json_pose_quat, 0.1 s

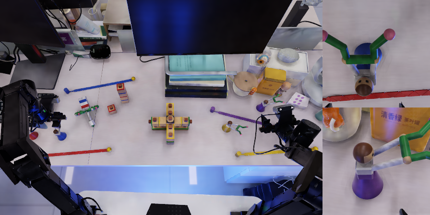R 408 -422 51, 84 19 -51, 22 -98 0, 59. L 312 473 105, -9 -1 -100, 3 -100 0, 52. Camera 13 3 945, 43 4 -90, 4 -100 -3
{"right": {"position": [0.408, -0.422, 0.051], "rotation": [0.056, -0.862, -0.095, -0.494], "gripper": 0.059}, "left": {"position": [0.312, 0.473, 0.105], "rotation": [0.003, 0.999, 0.016, -0.043], "gripper": 0.052}}

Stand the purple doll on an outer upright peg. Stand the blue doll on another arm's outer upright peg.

{"right": {"position": [0.408, -0.423, 0.051], "rotation": [0.054, -0.862, -0.094, -0.495], "gripper": 0.060}, "left": {"position": [0.312, 0.474, 0.103], "rotation": [0.002, 0.999, 0.017, -0.045], "gripper": 0.051}}
